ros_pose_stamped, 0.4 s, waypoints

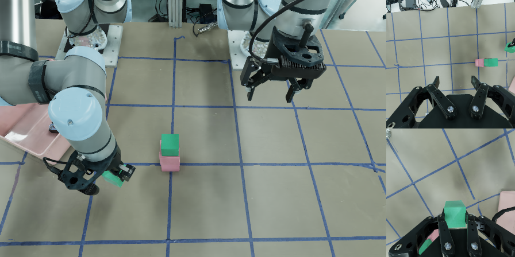R 635 -148 145, -1 0 -100, -43 -90 0, 47. L 523 227 337, 20 0 -98, -5 -100 -1, 87. Camera 865 17 797, -49 6 -87, 2 100 6
right_pose: {position: {x: 0.6345, y: -0.1484, z: 0.1454}, orientation: {x: -0.975, y: 0.221, z: 0.003, w: 0.000}}
right_gripper: {position: 0.0472}
left_pose: {position: {x: 0.5231, y: 0.2269, z: 0.3371}, orientation: {x: -0.995, y: 0.025, z: -0.101, w: 0.004}}
left_gripper: {position: 0.0867}

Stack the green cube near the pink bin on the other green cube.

right_pose: {position: {x: 0.6217, y: -0.1269, z: 0.2547}, orientation: {x: -0.999, y: 0.054, z: 0.001, w: -0.001}}
right_gripper: {position: 0.0077}
left_pose: {position: {x: 0.5230, y: 0.2268, z: 0.3370}, orientation: {x: -0.995, y: 0.025, z: -0.100, w: 0.004}}
left_gripper: {position: 0.0876}
